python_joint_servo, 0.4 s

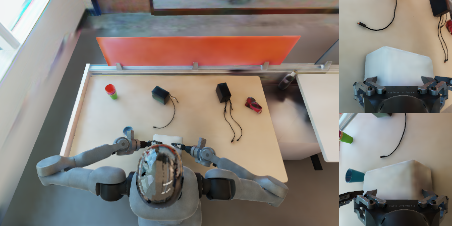R joints -69 28 -12 135 111 -12 39, 296 -57 124, 40 57 -72, -9 -76 -65, 102. L joints 39 -13 38 -127 -121 18 -19, 310 80 122, 27 -64 -72, -7 -76 65, 102. Camera -87 -39 1366, 46 3 -89, 1 -100 -2
right.servo_j([-1.208, 0.494, -0.217, 2.354, 1.943, -0.211, 0.675])
right.gripper.move(0.102)
left.servo_j([0.684, -0.222, 0.670, -2.224, -2.119, 0.309, -0.336])
left.gripper.move(0.102)

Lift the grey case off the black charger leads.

right.servo_j([-1.243, 0.371, -0.165, 2.378, 2.001, -0.197, 0.594])
left.servo_j([0.673, -0.142, 0.656, -2.229, -2.126, 0.342, -0.278])
left.gripper.move(0.101)
